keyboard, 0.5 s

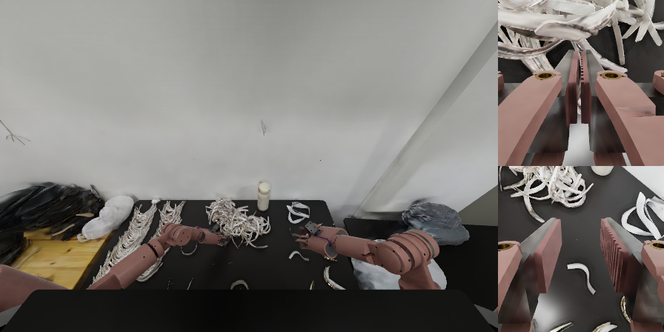R 190 606 310, -25 80 55, 77 -18 61, 29. L -109 834 398, 53 80 29, 73 -26 -64, 2. Base. Camera 884, 0 66 75, 100 0 0

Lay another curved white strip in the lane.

L> d3 s20 x2
